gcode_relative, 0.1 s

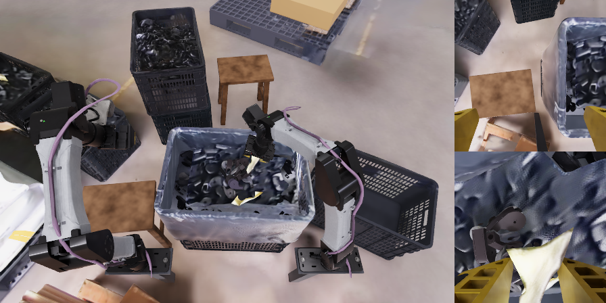R 349 -85 634, 11 11 -99, -30 -95 -14, 39. L 278 352 858, 47 -2 -88, -1 -100 2, 94. Camera -137 22 1464, 52 0 -85, 0 -100 0

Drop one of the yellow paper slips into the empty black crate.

T1 G91 G1 X0.2 Y-0.5 Z-0.9 A0.0 B0.0 C0.0 S33.5
